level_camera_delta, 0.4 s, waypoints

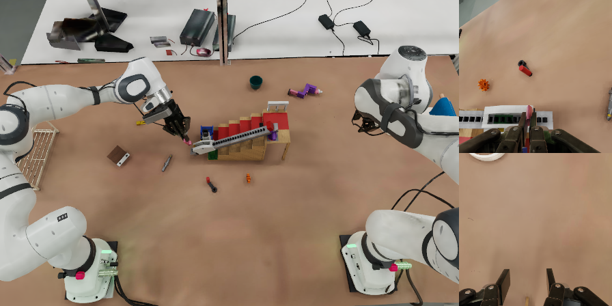R 461 920 570, 0 100 0, 15 -1 -99, 48. L -192 1074 599, 42 73 -55, -87 49 -2, 7. Camera 1206, -1 90 44, 100 1 0

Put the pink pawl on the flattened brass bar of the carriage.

R500500500500500500499 L507507498500499500493
